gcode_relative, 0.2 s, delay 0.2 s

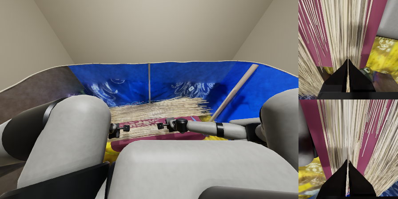R 383 -106 37, 25 4 -97, 95 16 25, 3. L 319 308 30, 4 1 -100, -98 -17 -4, 2. Base. Camera 63 58 697, 69 0 -72, 0 -100 0

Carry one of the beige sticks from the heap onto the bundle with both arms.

T1 G91 G1 X4.5 Y1.2 Z8.3 A0.1 B0.4 C0.3 S18.6
T2 G91 G1 X9.4 Y-5.8 Z9.8 A-0.5 B-0.5 C-0.7 S19.9
